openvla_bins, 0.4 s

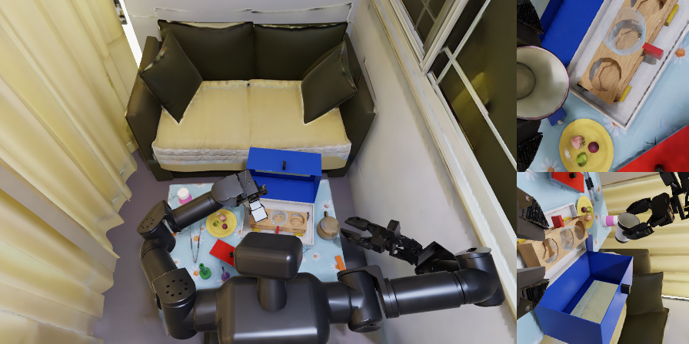R 344 215 1228, -78 -26 57, 56 -69 45, 31. L -34 115 1315, 0 29 96, -92 38 -11, 73. Camera 1392, 1 -55 -84

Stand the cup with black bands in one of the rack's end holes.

128 128 128 128 128 128 99 199 139 102 88 135 57 208
